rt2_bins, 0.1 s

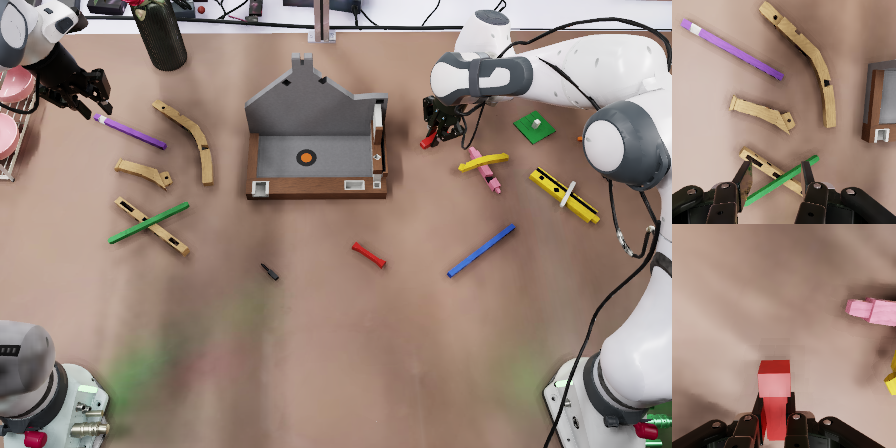R 603 -262 38, -13 17 -98, -85 -53 2, 18. L 517 458 261, 0 -25 -97, 2 -97 25, 44. Camera -188 0 1147, 45 -2 -89, -1 -100 1

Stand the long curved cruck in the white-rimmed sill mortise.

0 128 128 127 128 128 128 255 128 128 128 128 128 128 126
